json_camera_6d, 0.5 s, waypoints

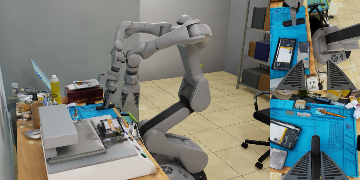R -197 102 1935, -27 94 19, -44 -30 84, 29. L -33 91 1735, -6 79 61, 97 -8 21, 76. Camera 814, 0 -94 -34
{"right": {"position": [-0.197, 0.102, 1.935], "rotation": [-0.854, -0.146, -0.499, -0.442, -0.303, 0.845], "gripper": 0.029}, "left": {"position": [-0.033, 0.091, 1.735], "rotation": [-0.214, -0.610, 0.763, 0.975, -0.081, 0.208], "gripper": 0.076}}

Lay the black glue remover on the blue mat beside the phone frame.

{"right": {"position": [-0.188, 0.119, 1.915], "rotation": [-0.860, -0.156, -0.485, -0.422, -0.316, 0.850], "gripper": 0.024}, "left": {"position": [-0.033, 0.091, 1.735], "rotation": [-0.215, -0.609, 0.763, 0.974, -0.083, 0.209], "gripper": 0.076}}
